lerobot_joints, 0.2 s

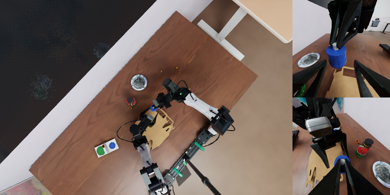R joints 1 101 72 -32 -57 -56, 389 -106 191, 25 84 -48, 95 -30 -2, 11. L joints -25 118 61 38 58 17, 381 -78 150, 11 -98 -18, -99 -11 -1, 63. Camera 358 -5 1345, 10 -9 -99, -75 -66 -1
{"right_j1.pos": 1.3, "right_j2.pos": 101.0, "right_j3.pos": 71.5, "right_j4.pos": -32.5, "right_j5.pos": -57.5, "right_j6.pos": -55.8, "right_grip.pos": 12, "left_j1.pos": -25.5, "left_j2.pos": 117.7, "left_j3.pos": 61.2, "left_j4.pos": 37.6, "left_j5.pos": 57.6, "left_j6.pos": 16.5, "left_grip.pos": 66}

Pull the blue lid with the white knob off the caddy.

{"right_j1.pos": 1.3, "right_j2.pos": 101.0, "right_j3.pos": 71.5, "right_j4.pos": -32.5, "right_j5.pos": -57.5, "right_j6.pos": -55.8, "right_grip.pos": 0, "left_j1.pos": -26.5, "left_j2.pos": 118.7, "left_j3.pos": 62.3, "left_j4.pos": 38.0, "left_j5.pos": 54.7, "left_j6.pos": 14.6, "left_grip.pos": 65}
